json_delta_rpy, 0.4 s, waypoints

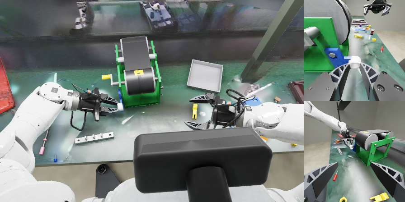R 359 -118 173, 35 88 -33, 93 -37 -1, 89. L 444 170 87, 8 -86 -50, -100 -10 1, 32. Camera 11 48 872, 50 -3 -87, -5 -100 0

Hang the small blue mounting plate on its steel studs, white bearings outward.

{"right": {"position": {"x": 0.0, "y": 0.1, "z": 0.0}}, "left": {"position": {"x": 0.1, "y": 0.1, "z": -2.4}, "rotation": {"roll": 0.5, "pitch": 0.0, "yaw": 0.1}, "grip": 0.63}}
